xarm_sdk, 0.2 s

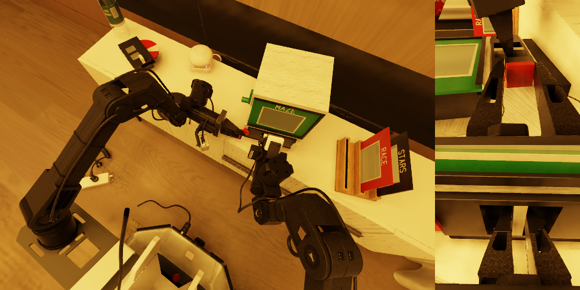R 498 -28 330, 93 27 -26, 28 -96 0, 10. L 456 57 334, 12 -99 -12, 0 12 -99, 24. Camera 183 -33 919, 32 21 -92, 54 -84 0
right.set_servo_cartesian([497.5, -28.4, 330.2, 179.8, -75.1, 16.4])
right.set_gripper_position(84)
left.set_servo_cartesian([456.0, 57.5, 334.0, -96.9, 0.6, -173.1])
left.set_gripper_position(205)

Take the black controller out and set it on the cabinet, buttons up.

right.set_servo_cartesian([497.4, -28.4, 330.3, 179.9, -75.1, 16.4])
right.set_gripper_position(0)
left.set_servo_cartesian([454.3, 59.9, 334.5, -96.9, 0.3, -173.1])
left.set_gripper_position(1)
